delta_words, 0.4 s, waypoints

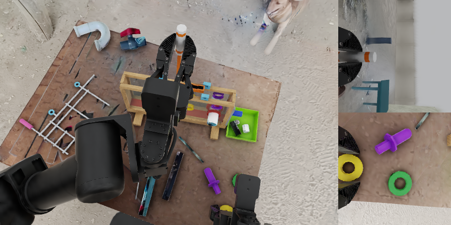R 161 829 54, 6 95 30, 98 0 -19, 49. L 22 465 351, 20 3 98, 98 1 -20, 18. Camera 845, 0 92 39, 100 0 0

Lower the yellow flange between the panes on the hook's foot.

R up 30 away 10 tipaway 0 close 41 L down 1 tipaway 0 close 18
